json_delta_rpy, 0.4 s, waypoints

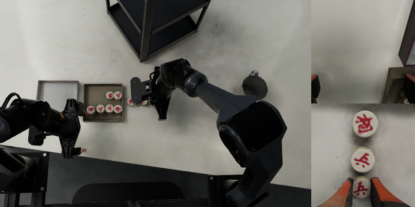R 258 -45 17, -5 14 -99, 98 19 -2, 23. L 127 157 29, 6 -31 -95, 99 13 2, 100. Camera -2 0 858, 28 -6 -96, 11 -99 9

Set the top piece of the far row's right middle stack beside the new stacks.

{"right": {"position": {"x": -0.9, "y": -0.8, "z": -2.9}, "rotation": {"roll": 0.0, "pitch": 0.2, "yaw": -0.4}, "grip": 0.12}, "left": {"position": {"x": -1.5, "y": -0.1, "z": -1.9}, "rotation": {"roll": 0.6, "pitch": 1.5, "yaw": -0.2}}}
